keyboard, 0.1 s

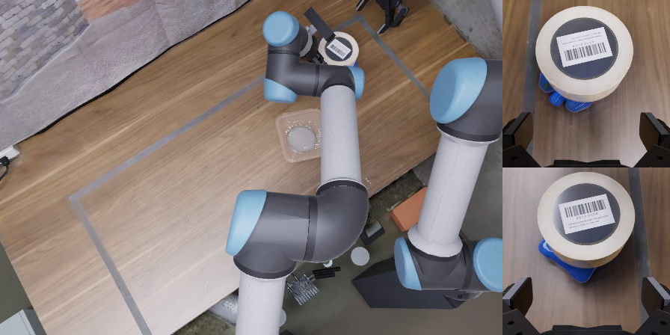R 334 1116 774, -41 87 -28, -57 0 82, 85. L 177 1119 663, 41 87 28, 57 0 -82, 85. Camera 1252, 0 96 29, 100 0 0

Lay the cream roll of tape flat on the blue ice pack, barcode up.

esc
